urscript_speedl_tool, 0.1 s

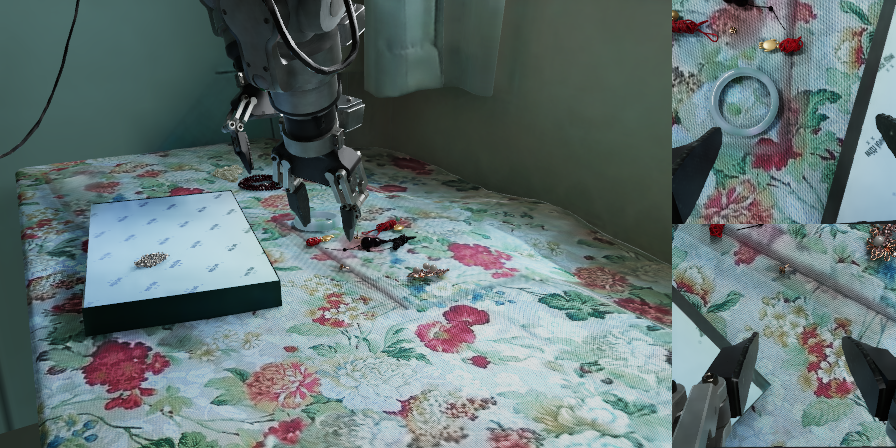R -10 277 692, 11 91 40, 87 11 -48, 57. L -85 279 927, 24 90 -36, -76 -6 -65, 92. Camera 367, 0 37 93, 100 0 0

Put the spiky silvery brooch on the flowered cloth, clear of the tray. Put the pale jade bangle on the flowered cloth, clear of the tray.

speedl(in_tool([0.174, 0.128, 0.063, -0.36, 0.08, 0.43]), a=5) # right
rq_move(110) # right
speedl(in_tool([0.056, -0.067, 0.091, 0.10, 0.02, 0.08]), a=5) # left
rq_move(20) # left
